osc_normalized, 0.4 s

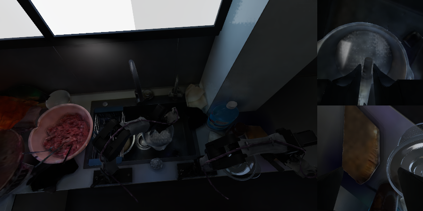R 32 -579 163, -17 -45 -88, -52 80 -31, 87. L 261 -74 -4, 19 -54 -82, -94 -33 0, 18. Camera -99 -26 977, 47 -2 -88, -8 -100 -2

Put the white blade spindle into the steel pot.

[0.004, -0.001, 0.002, 0.000, 0.000, 0.000, -1.00, -0.011, 0.008, -0.003, 0.004, 0.004, -0.002, 1.00]
